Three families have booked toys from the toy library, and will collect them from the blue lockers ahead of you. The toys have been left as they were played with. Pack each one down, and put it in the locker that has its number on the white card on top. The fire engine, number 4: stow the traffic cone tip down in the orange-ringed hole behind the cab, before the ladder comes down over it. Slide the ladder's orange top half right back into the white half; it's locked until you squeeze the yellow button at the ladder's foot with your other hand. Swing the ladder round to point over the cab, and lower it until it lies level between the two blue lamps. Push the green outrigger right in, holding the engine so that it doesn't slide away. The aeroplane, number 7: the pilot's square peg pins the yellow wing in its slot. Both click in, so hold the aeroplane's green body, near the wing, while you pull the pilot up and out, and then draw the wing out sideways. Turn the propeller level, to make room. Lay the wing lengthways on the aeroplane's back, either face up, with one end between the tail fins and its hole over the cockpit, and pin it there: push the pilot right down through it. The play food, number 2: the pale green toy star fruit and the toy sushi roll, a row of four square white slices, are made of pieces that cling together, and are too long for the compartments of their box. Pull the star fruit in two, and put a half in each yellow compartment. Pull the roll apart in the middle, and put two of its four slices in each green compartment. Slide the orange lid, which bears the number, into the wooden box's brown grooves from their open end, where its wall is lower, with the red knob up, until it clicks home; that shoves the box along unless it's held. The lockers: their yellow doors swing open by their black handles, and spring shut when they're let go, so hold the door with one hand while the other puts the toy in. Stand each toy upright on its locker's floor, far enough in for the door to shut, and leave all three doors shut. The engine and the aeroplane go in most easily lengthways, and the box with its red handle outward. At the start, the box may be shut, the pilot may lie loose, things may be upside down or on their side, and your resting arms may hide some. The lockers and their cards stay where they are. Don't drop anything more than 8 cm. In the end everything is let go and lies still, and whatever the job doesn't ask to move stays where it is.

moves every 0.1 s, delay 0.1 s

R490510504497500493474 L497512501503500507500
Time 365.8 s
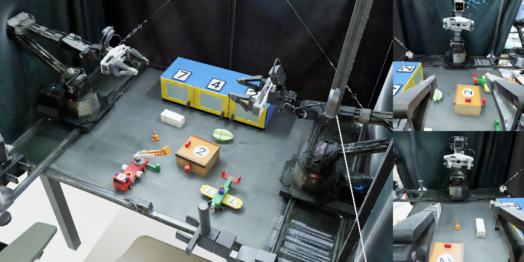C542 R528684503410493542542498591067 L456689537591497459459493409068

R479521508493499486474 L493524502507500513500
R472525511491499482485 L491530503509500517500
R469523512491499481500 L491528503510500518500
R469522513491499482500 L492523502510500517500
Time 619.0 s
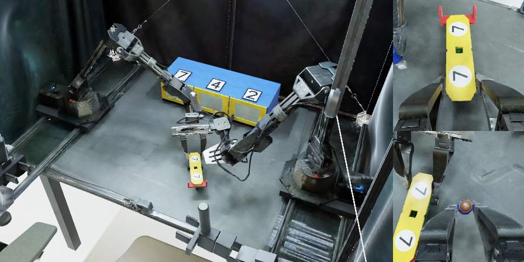C542 R518748492482571568596498528018 L499758493506557418400500493040

R463481484500513502490
R473485488500508502490
R476489489499507502490
R478491490499506502490
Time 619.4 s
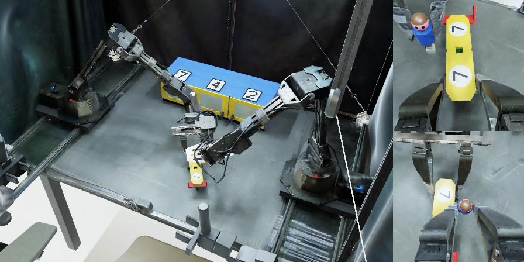C542 R508744488491571570599498514018 L499758493506557418400500493040

R479491490499506502490
R481491491500505502490
R485492493500503502490
R489497495
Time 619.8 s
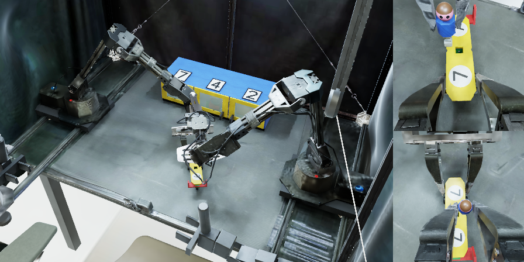C542 R503743486497571571600498507018 L499758493506557418400500493040

R492499495
R493501496
R493502496499501503490
R493503496499501503490
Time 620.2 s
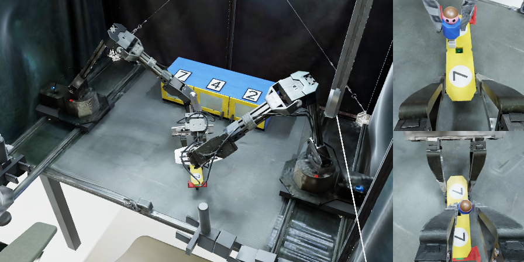C542 R502744486498571571600497507018 L499758493506557418400500493040

R493501496499500503490
R493498496499500503490
R494495497499500503490
R494495497499500503490
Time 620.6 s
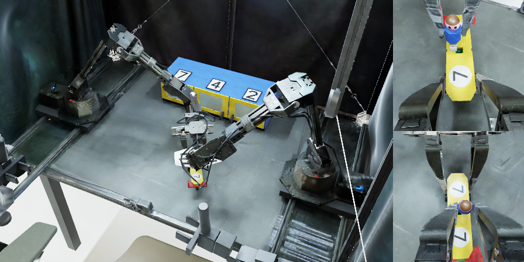C542 R502746486498571570600497506018 L499758493506557418400500493040

R494495498499500503490
R494494497500500503490
R495494497500500503490
R496495498
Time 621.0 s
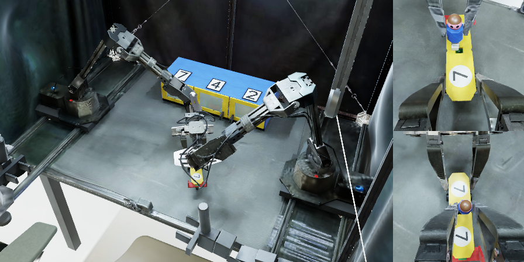C542 R501746485497571570600498506018 L499758493506557418400500493040

R498496499
R498497500
R499498500
R499498500
hold
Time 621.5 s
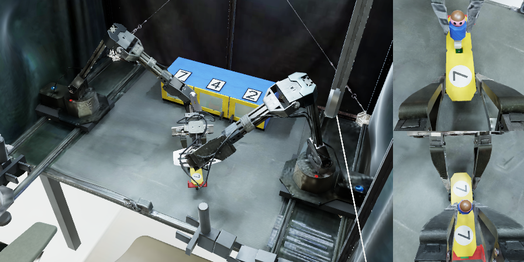C542 R500746485496571570600499506018 L499758493506557418400500493040

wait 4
R500502499
R499505498
R499505499
R500504500
R501505500
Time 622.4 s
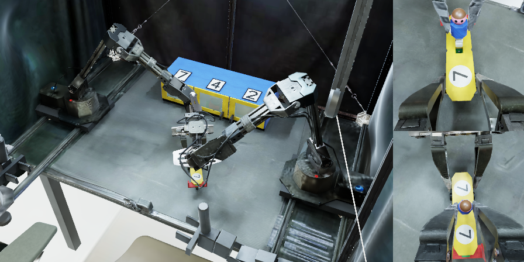C542 R500745485495571570600500506018 L499758493506557418400500493040

R500504500
R501505500
R501505501
R500504500
R501503501
hold
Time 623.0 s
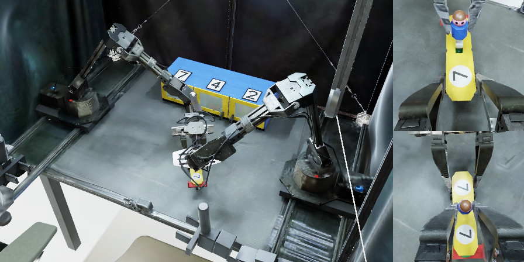C542 R500746485496571570600500506018 L499758493506557418400500493040

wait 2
R500503500
R501505501500500501490
R501506501
R502509502
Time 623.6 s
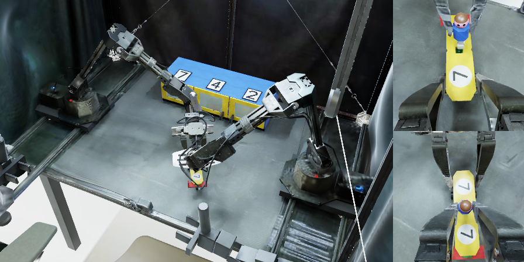C542 R499747484495571570600501506018 L499758493506557418400500493040

R504510503
R504511503
R505510503
R506509502
